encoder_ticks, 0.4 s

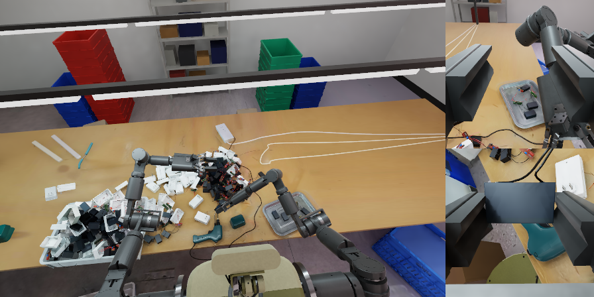R joints -44 93 72 -71 61 96 -14, 444 43 208, -8 76 -64, 72 -40 -56, 47. L joints -157 -92 102 -49 -92 88 63, 556 52 445, -9 -99 -14, -100 9 3, 43. Camera -98 48 1245, 69 -4 -73, -9 -100 -3
1546,3104,2863,1236,2737,3142,1889,47,265,1001,3211,1495,1006,3047,2770,43

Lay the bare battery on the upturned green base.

1648,3092,2630,1297,2612,3173,1659,3,269,999,3213,1486,1008,3045,2763,44
